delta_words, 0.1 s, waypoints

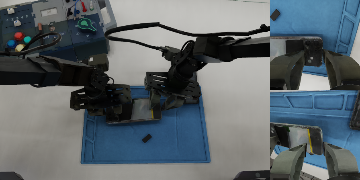R 64 661 279, -34 92 -20, 94 34 -3, 32. L -69 669 267, 17 99 1, -99 17 -4, 32. Camera 715, 0 89 45, 100 0 0

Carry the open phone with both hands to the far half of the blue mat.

R left 7 away 18 tipaway 1 cw 1 tipleft 1 close 2 L right 13 up 1 away 19 tipaway 1 cw 1 tipright 1 close 1
